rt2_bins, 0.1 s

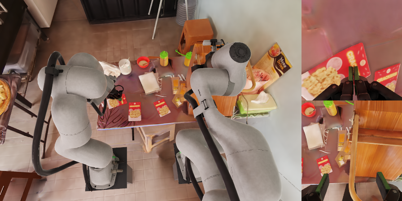R 344 -325 410, 49 1 -87, 1 -100 0, 86. L 432 180 19, -1 -36 -93, 0 -93 36, 0. Camera -182 -32 1103, 47 -1 -88, -7 -100 -2

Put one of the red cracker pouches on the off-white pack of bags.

0 128 128 128 128 128 128 0 128 128 128 127 128 128 254
